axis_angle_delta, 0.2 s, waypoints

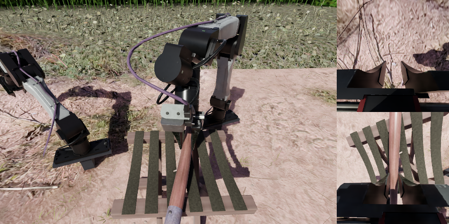R -278 -5 295, -53 22 -82, 52 85 -10, 26. L 538 662 139, 62 40 -67, 55 -84 1, 45. Camera -545 139 623, 76 -27 -59, -33 -94 0

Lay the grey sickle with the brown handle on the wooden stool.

right position: -1.4 2.3 -0.5; rotation: 0.89 0.33 -0.30 8.1; gripper: 0.0
left position: 0.0 0.0 0.0; rotation: 0.53 0.53 -0.66 0.1; gripper: 4.5
